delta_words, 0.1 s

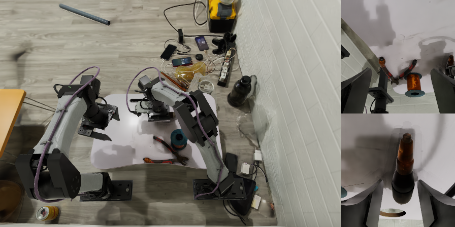R -32 845 418, 1 100 -1, -8 1 100, 51. L -249 720 300, -1 100 0, 25 1 97, 86. Camera 864, -1 89 45, 100 2 0

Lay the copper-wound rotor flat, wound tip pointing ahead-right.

R right 4 away 1 cw 1 close 1 L right 0 tipaway 0 open 1
